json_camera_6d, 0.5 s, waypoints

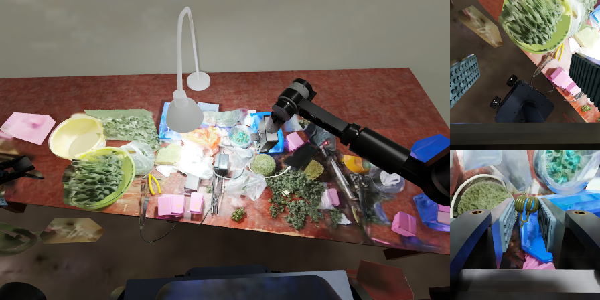R 141 -21 958, -3 24 97, -5 -97 24, 24. L -479 92 561, -2 25 97, 74 -64 18, 84. Camera 946, 0 -52 -85
{"right": {"position": [0.141, -0.021, 0.958], "rotation": [-0.998, 0.041, -0.043, -0.050, -0.971, 0.236], "gripper": 0.024}, "left": {"position": [-0.479, 0.092, 0.561], "rotation": [-0.670, -0.722, 0.173, 0.742, -0.645, 0.185], "gripper": 0.084}}

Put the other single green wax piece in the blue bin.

{"right": {"position": [0.183, -0.052, 1.059], "rotation": [-0.995, 0.079, -0.063, -0.089, -0.981, 0.174], "gripper": 0.000}, "left": {"position": [-0.479, 0.092, 0.561], "rotation": [-0.670, -0.722, 0.174, 0.742, -0.645, 0.185], "gripper": 0.084}}
